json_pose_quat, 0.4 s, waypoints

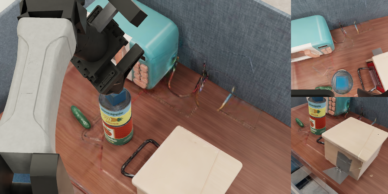R 305 170 210, 54 -14 -83, -25 -97 -1, 74. Camera -11 -175 849, 43 34 -84, 62 -78 0
{"arm": {"position": [0.305, 0.170, 0.210], "rotation": [0.034, 0.949, -0.122, 0.290], "gripper": 0.074}}

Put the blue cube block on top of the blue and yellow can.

{"arm": {"position": [0.294, 0.165, 0.213], "rotation": [0.051, 0.951, -0.124, 0.278]}}
